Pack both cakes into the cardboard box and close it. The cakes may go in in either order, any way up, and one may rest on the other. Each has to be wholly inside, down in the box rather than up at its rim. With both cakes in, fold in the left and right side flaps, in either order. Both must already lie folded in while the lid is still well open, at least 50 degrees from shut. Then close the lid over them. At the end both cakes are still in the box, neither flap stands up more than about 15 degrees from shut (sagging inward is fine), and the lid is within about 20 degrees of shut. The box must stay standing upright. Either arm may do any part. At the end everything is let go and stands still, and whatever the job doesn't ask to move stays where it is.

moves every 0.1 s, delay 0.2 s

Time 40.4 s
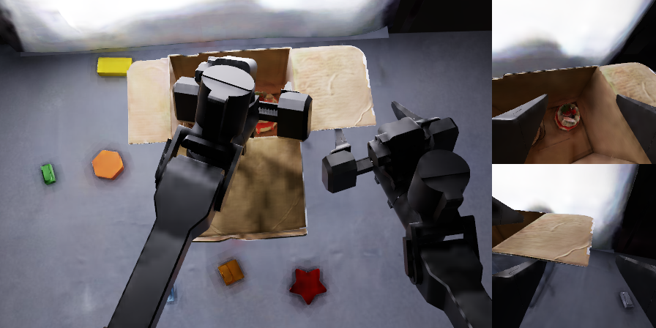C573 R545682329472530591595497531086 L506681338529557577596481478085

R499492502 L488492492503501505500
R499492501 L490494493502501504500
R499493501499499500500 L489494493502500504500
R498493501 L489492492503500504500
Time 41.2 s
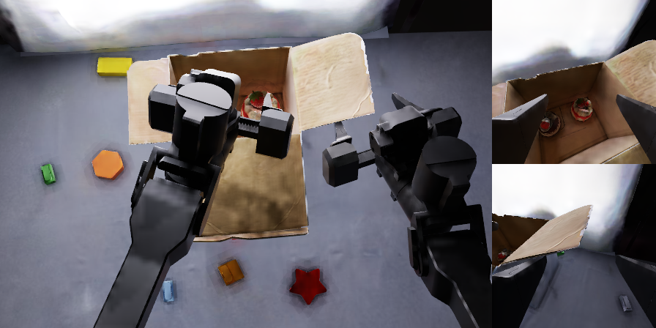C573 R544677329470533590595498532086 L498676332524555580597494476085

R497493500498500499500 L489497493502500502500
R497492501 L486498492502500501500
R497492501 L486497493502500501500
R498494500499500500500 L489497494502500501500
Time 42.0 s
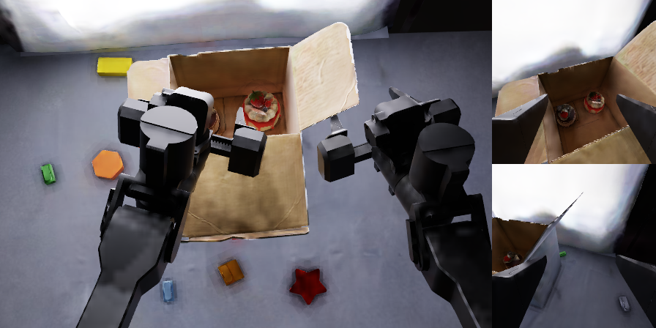C573 R541672330470537588594498533086 L488674326520552583597500476085

R495496500 L488500493
R495495500 L489499493502499499500
R494497500499500500500 L487499494
R493497500498500500500 L487499493
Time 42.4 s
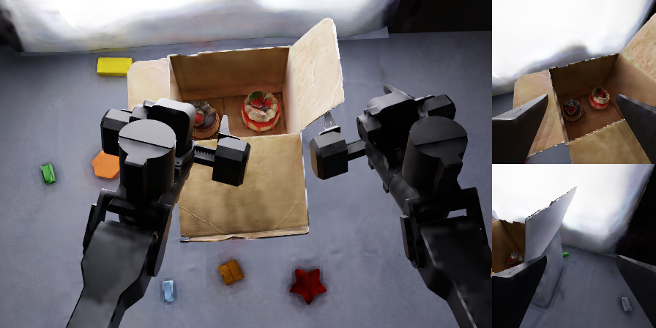C573 R539670330471539587594498533086 L483675323519550584597500477085

R493497500 L488499493502500500500
R494497500498500500500 L488499493
R495498501 L488499493502499500500
R493499501498500499500 L487500493
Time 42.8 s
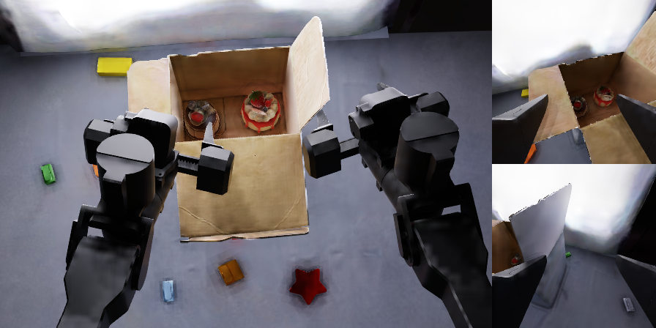C573 R536669330471541587594498533086 L478675321519548586598500479085

R493499501 L487499493502499500500
R492499500498500499500 L487500493
R493499500 L488499494502499499500
R493500501498499500500 L488499494
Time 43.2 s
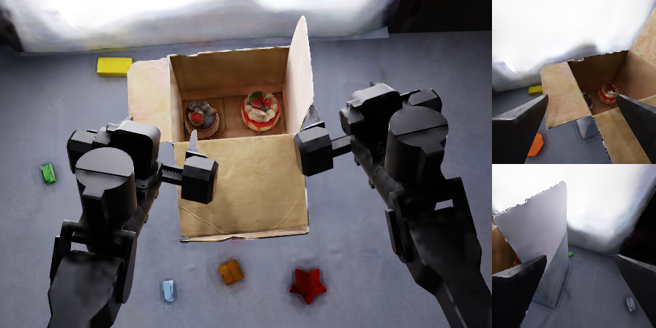C573 R534668330471543586594497533086 L473675318518547587598500480085

R493500501 L488499493
R493500501498499500500 L487499493502500500500
R493500501498500499500 L487500493
R492500500498500499500 L488500493502499500500
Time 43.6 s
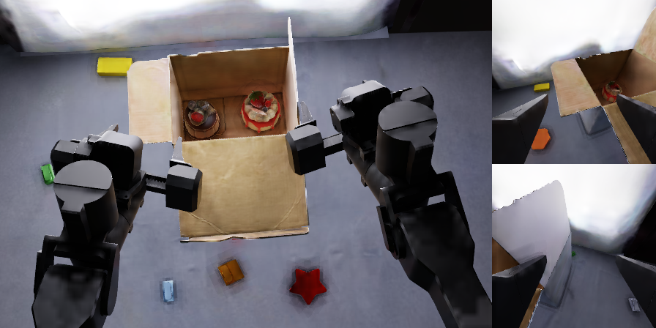C573 R531668330471545584594498534086 L468675315517545588598500481085

R493501501498500499500 L489503494
R494502501498499500500 L489506496503499500500
R493503502498499500500 L489508497503500499500
R493503501498500499500 L488508497503499499500
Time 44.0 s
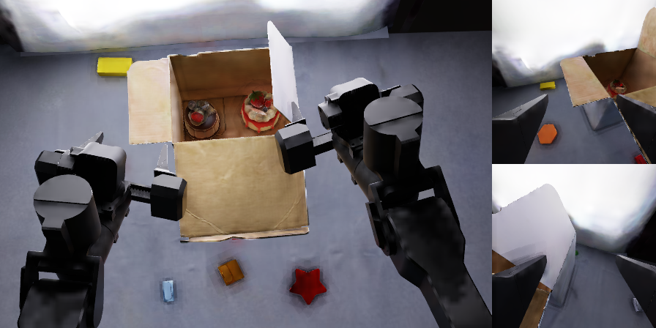C573 R528668330471547583594497535086 L463676313516543589598500482085

R494503501 L491505497
R494503501498500500500 L492507498502500500500
R495503502 L492509499503500500500
R494503501498499500500 L491511499504500500500
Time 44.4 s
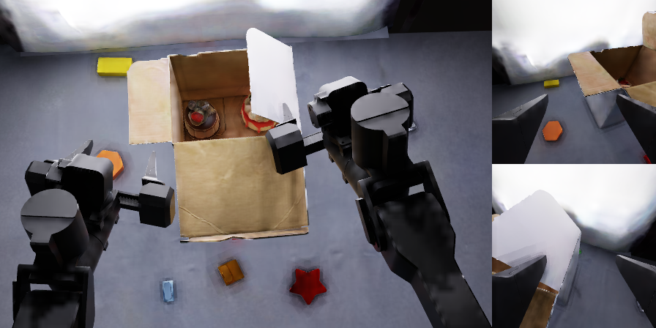C573 R525669330471550582594497535086 L459679312516540590599499483085

R493504501 L490512499503499500500
R494504501498499499500 L493510499503500499500
R494505502 L493508503
R495507502498500499500 L493507508503500499500
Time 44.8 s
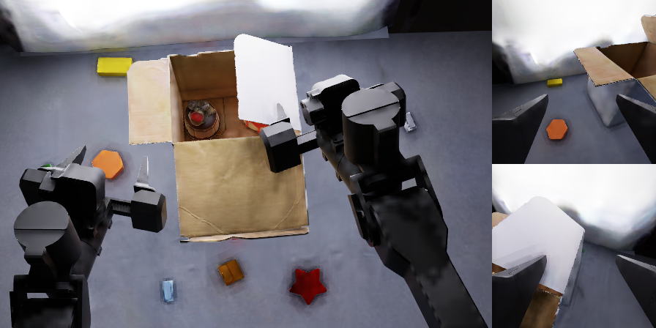C573 R523671331470552580593498536086 L455683311515536592599500483085

R495509502 L493507510503500500500
R495507501499499499500 L494507509503500500500
R495507501 L497500510
R496507501499499500500 L499493512
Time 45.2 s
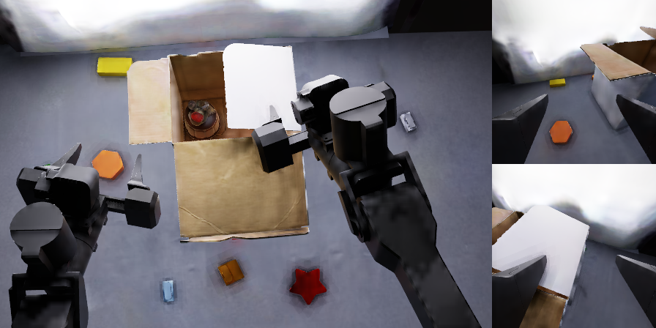C573 R521674331470554579593498537086 L452687314516533593599500484085

R497508502 L500490513
R496507502498500500500 L500491514
R496506501 L500495509
R503499499501499500500 L501492505
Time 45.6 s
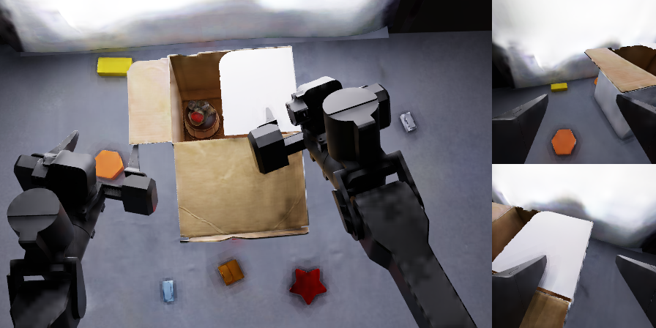C573 R520676332470555578593498537086 L452686318515532593599500484085

R508493497504498501500 L502487503499500500500
R512489497505498501500 L503484503498500500500
R510489497504497501500 L502483503498500501500
R509491497503498501500 L502485502
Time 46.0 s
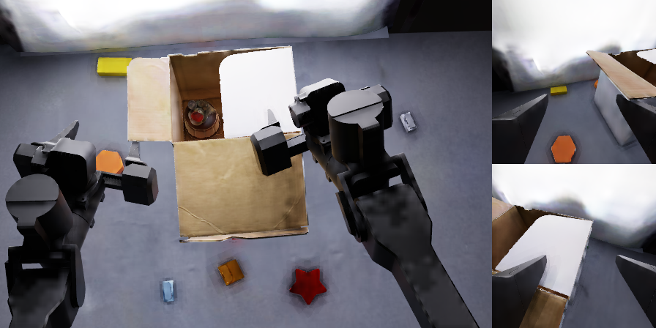C573 R521676331469553579592498538086 L452683321516533593599499483085

R509495495504498502500 L504487502498500501500
R510497493505498502500 L508487501497500500500
R511499493505497502500 L510487501496500500500
R511497493505497502500 L509486501497500501500
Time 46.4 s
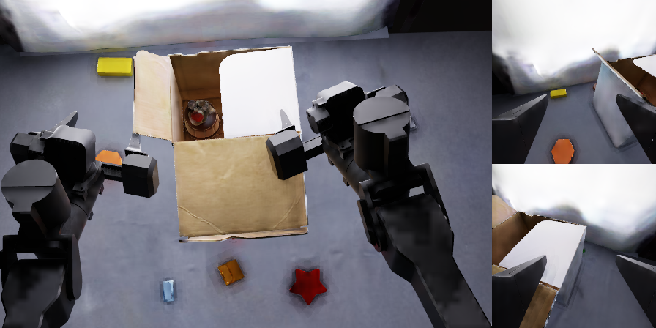C573 R525673330465548580591498541086 L454678322516537592599500483085

R509497494505497502500 L508488501497500501500
R509501493504498502500 L511491501497500501500
R510504492505497502500 L513494501497500500500
R510504490505497502500 L514495502497500500500
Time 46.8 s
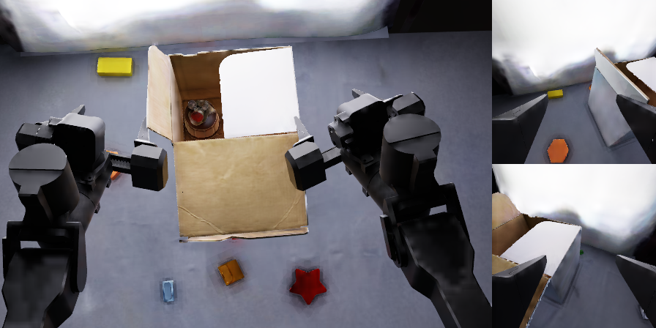C573 R529672327461542582590498544086 L457673322515541590599500483085

R511504491505497502500 L514495502496500501500
R510504492504498502500 L512495502496500501500
R507505492504498502500 L512498502497500501500
R506508492504499502500 L513502503496500500500
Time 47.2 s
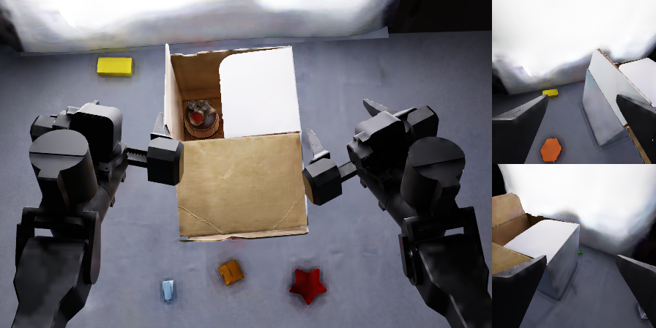C573 R533673323456535583588498547086 L463672323515546587599500483085

R505509492505499502500 L513503503496500500500
R505509491505499502500 L514503503496500501500
R505509492504499502500 L513503503497500501500
R503509493504499502500 L510506503497499501500
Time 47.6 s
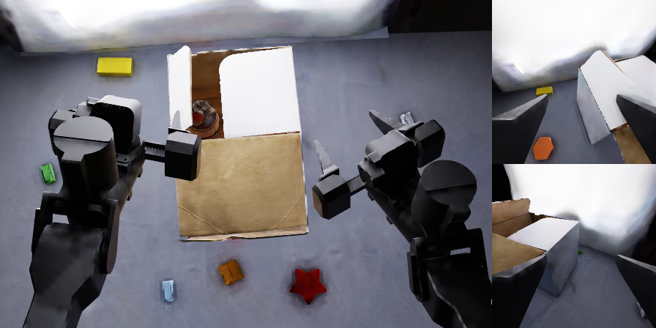C573 R536675320454528584587498549086 L468673324515551585599500483085

R500510493504499502500 L508510503497500500500
R500512492504500503500 L508511503497500500500
R501513492504500503500 L507511503
R500512493504500502500 L507509503498500501500
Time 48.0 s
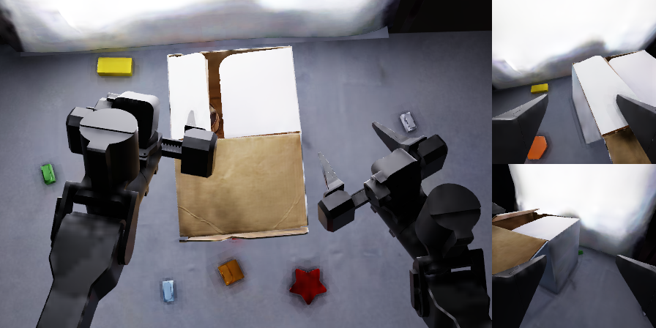C573 R537679316452522585587497549086 L472676325514555582599501483085

R500512493504500502500 L499502500
R501512493504500502500 L492493497
R501514493504500502500 L489490497501500500500
R500512493504500502500 L489490496
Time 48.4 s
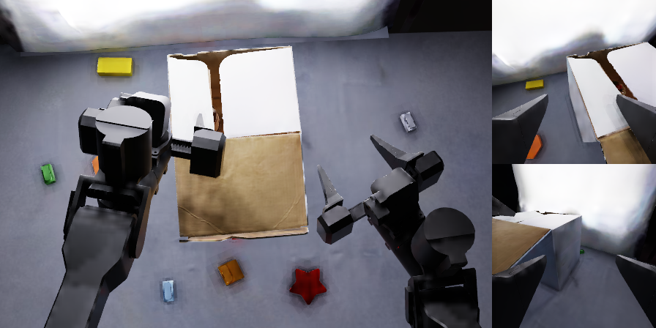C573 R537683313452515586587497549086 L474679326513558580599501483085

R500512493503499502500 L491492496
R500511493504499502500 L490491496501500500500
R499512493504500502500 L489491496
R500513492504500503500 L490490496
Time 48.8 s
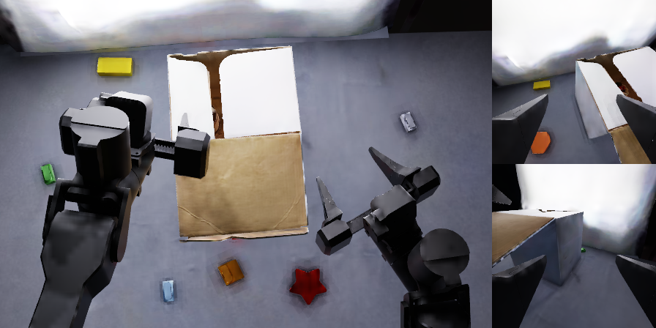C573 R538688310451509587587497549086 L469676324513557581599501484085

R500513492504500503500 L490490496501499500500
R501512493503500502500 L491490496
R496507495 L491491495
R491503495501500501500 L489490494
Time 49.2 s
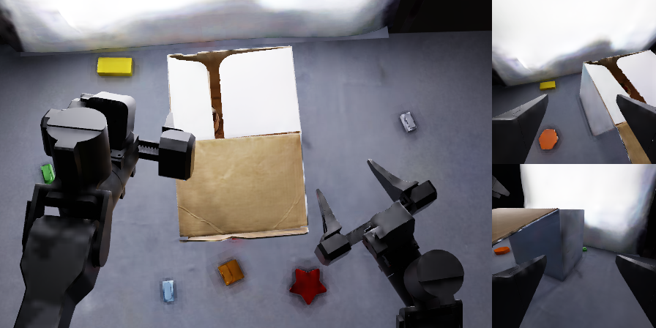C573 R538692307451502587587497549086 L465672323512556582599501484085

R488501495 L489490494501499500500
R488502495501501501500 L490489494
R491501497 L491491495
R491500497 L492491495
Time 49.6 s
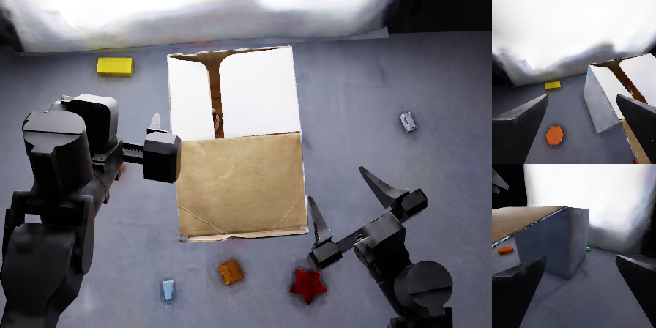C573 R534693304451500587587497549086 L461668321512556582599501485085

R491499496501501501500 L492491495501499500500
R490500496 L492490495
R491500497 L493492495
R493501497 L493492496
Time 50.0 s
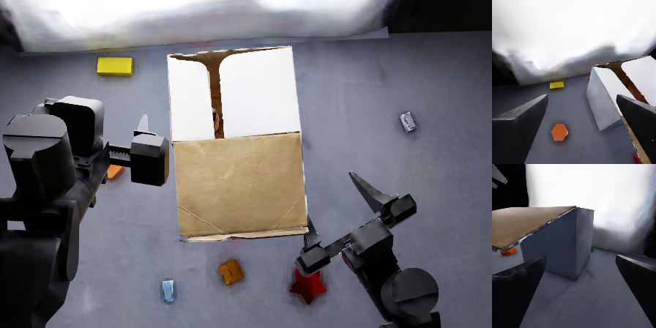C573 R531693303452499588588497548086 L458665319511555583599501486085

R493501497501500501500 L493493496
R495500498 L496494497
R498494499 L495493497500499500500
R500489500 L492491496
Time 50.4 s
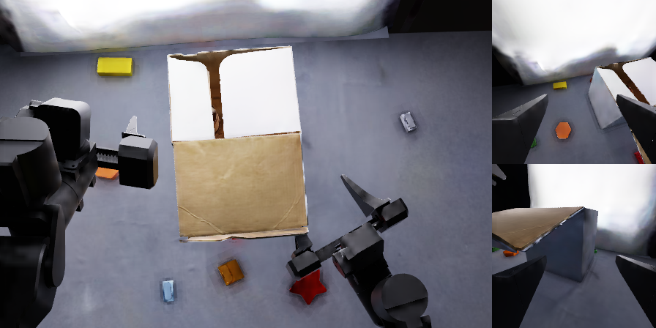C573 R528693301452498588588497548086 L455663318511555583599501487085

R500485500 L490489494
R500485500 L490490494501499500500
R500486500 L491490495
R500491500 L495494497
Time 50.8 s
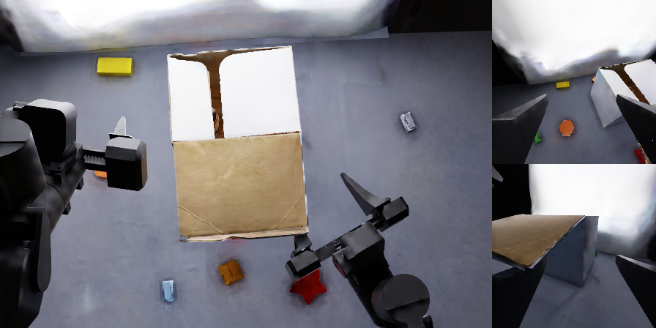C573 R527689301452498588588497548086 L452660316510555583599500488085

R500497500 L499496499
hold
hold
hold
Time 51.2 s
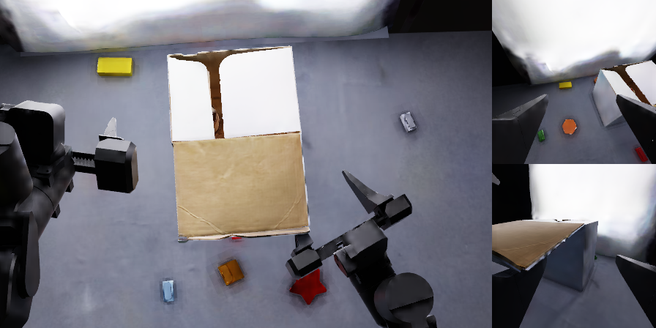C573 R527686301452498588588497548086 L450658315509555583599501489085

hold
R499494502499500499500
R499489503498499499500
R499485503498498499500
R499485503498498499500
R499486504497499498500
